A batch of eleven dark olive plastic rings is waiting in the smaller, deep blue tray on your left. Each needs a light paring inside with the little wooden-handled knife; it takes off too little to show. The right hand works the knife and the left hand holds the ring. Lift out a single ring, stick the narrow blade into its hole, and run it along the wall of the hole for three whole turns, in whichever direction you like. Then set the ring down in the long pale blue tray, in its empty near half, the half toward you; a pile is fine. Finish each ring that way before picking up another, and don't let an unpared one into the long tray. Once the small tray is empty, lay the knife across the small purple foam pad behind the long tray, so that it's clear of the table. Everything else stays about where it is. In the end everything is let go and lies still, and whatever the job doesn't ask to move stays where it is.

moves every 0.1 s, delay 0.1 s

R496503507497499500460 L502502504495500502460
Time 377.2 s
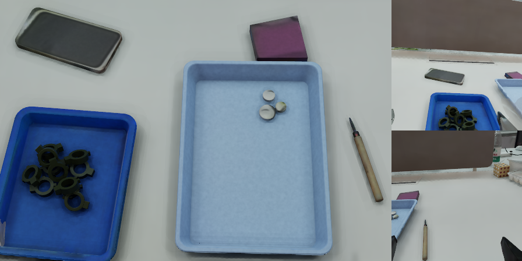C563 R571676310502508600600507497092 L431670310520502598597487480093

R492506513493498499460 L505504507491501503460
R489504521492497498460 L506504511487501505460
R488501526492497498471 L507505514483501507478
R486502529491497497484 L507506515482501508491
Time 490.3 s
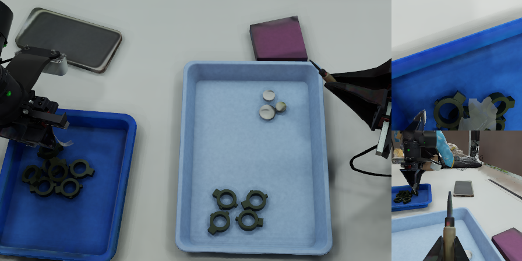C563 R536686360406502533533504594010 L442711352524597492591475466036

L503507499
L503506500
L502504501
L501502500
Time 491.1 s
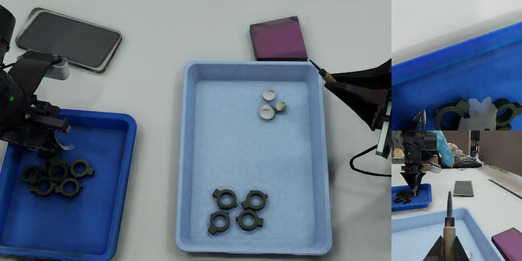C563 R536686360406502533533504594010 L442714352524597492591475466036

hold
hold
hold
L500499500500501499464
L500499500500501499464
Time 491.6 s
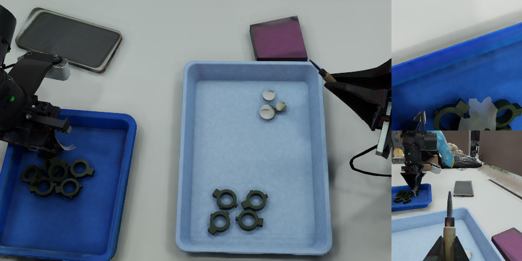C563 R536686360406502533533504594010 L442714352524597492591474466031

L500500500500500500475
L500500500500500500475
L500500500500500500475
L499488500
L498476501501500499490
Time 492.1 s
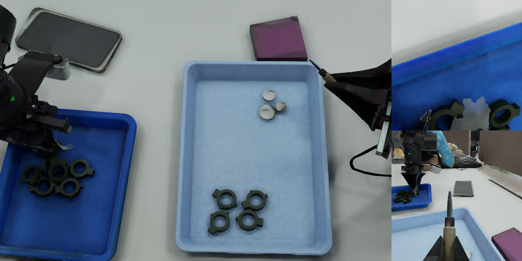C563 R536686360406502533533504594010 L442713352525597492590474466026

R487501497500497499491 L501469499505497494490
R474502494500495499491 L505468498508494488490
R463502492500493500491 L507473499508493487490
R462500492501493500491 L508478500508493488490
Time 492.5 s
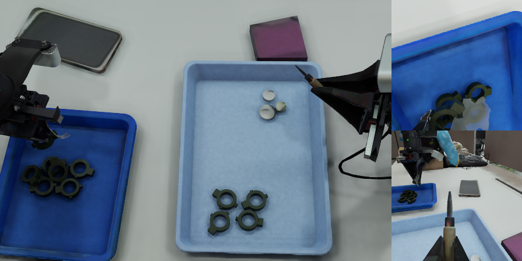C563 R529687358404503529529505596010 L443703351534594499589468468026

R464501493501494499491 L509481499507494490490
R465502493501494499491 L511481500507495490490
R464502493501493499491 L511481500507494489490
R464502493501493500491 L511481499507494489490
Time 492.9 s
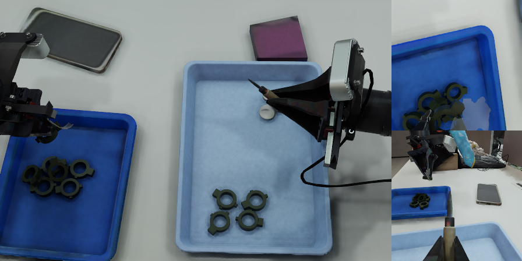C563 R515687355402503519520504598010 L447696350545589510587459471026

R464503493500494500491 L512481500508494489490
R464503493500494499491 L513481500508494489490
R464502493500493499491 L513482500508494489490
R464502492500493499491 L513482499508495489490
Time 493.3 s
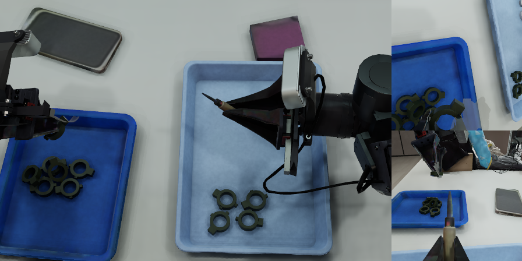C563 R501688351401504510511504599010 L451689349554581521583451475026

R464503492500493499491 L514481499508495489490
R464503492500494500491 L514481499508495489490
R465502493500494500491 L514481500508495490490
R468501493500494500491 L512482501507495490490
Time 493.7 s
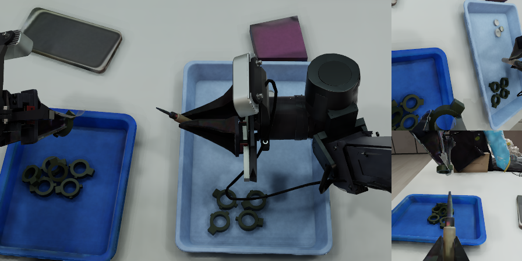C563 R487690348400505501501504600010 L455683347562572532579443476026

R473499495500495499491 L510484501506495491490
R478500496500496499491 L509487501505496493490
R485500497 L506490502504498495490
R489498498 L505491502504499496490
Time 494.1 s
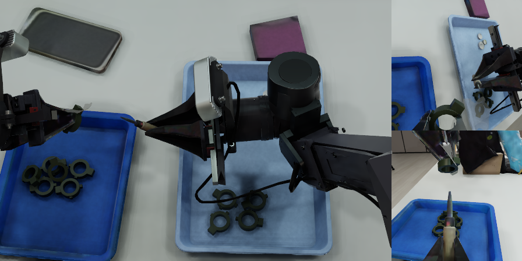C563 R478690346400505495495505600010 L459678346566564540574437477026

R490495499501499500491 L505492501504499496490
R490494499 L504492501504498496490
R491494498 L504493501504499497490
R492495499 L504493502503499497490
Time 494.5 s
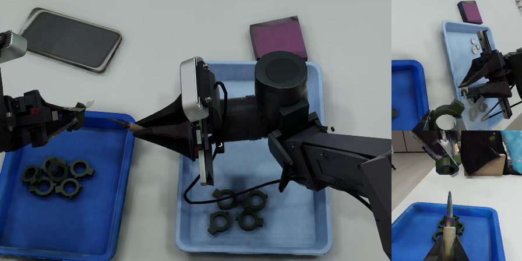C563 R474689345400506494494505600010 L460677346567560543573435477026

R493494499 L504493502503499497490
R493494499500499500491 L504494501503499497490
R494494499 L503494501503499498490
R496495499 L502495502503500498490
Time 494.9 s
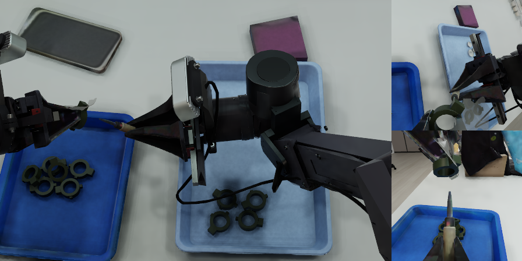C563 R472688345400506494494505600010 L461675346568558545571434477026

R498497499 L501496503
R498496500 L501497502
R499496500 L501498502
R499496500 L501498502
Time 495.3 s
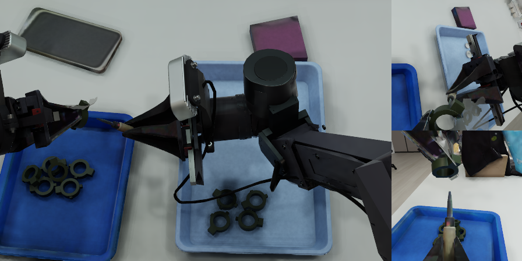C563 R471688345400506494494505600010 L461675346569557545571433476026

R499497499 L501498502
R499497499
R499498500
R500498500
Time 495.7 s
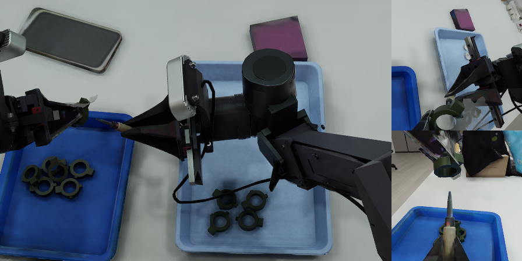C563 R471688344400506493494505600010 L461674346569556546570433475026

hold
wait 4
R498497499
R495494497
R491491497
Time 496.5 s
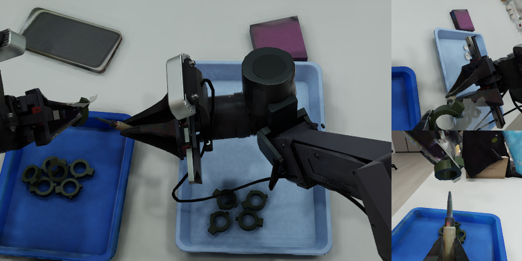C563 R471687344400506493493505600010 L461674346569556546570433475026

R489489498
R488492500
R488494501
R490500501
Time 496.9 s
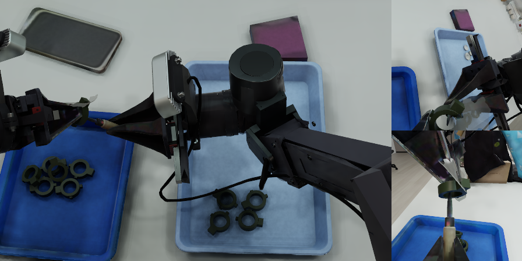C563 R467683343400506493493504600010 L461674346569556546570433475026

R492506501
R497507498
R501505495
R504501494
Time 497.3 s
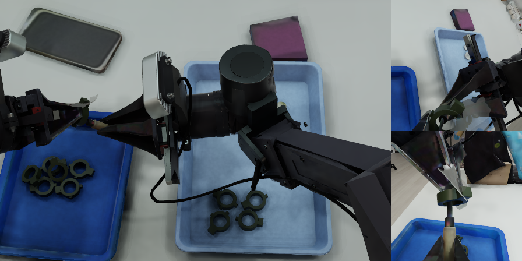C563 R465683343400506494494504600010 L461674346569556546570433475026

R506497494
R507494496
R507492498
R506493502
